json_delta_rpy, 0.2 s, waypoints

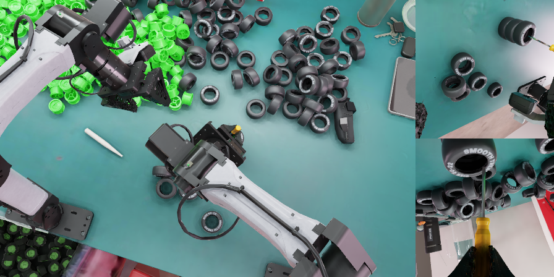R 267 -62 154, 74 -26 -62, 48 85 21, 12. L 270 125 182, -11 -59 -80, 13 -81 57, 94. Camera 9 -75 936, 28 8 -96, 27 -96 0

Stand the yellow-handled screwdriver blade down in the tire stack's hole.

{"right": {"position": {"x": 0.4, "y": 0.4, "z": -25.0}, "rotation": {"roll": -3.9, "pitch": 2.5, "yaw": -0.6}, "grip": 0.00}, "left": {"position": {"x": -0.1, "y": 0.0, "z": 0.0}, "rotation": {"roll": 0.0, "pitch": -0.1, "yaw": 0.0}}}
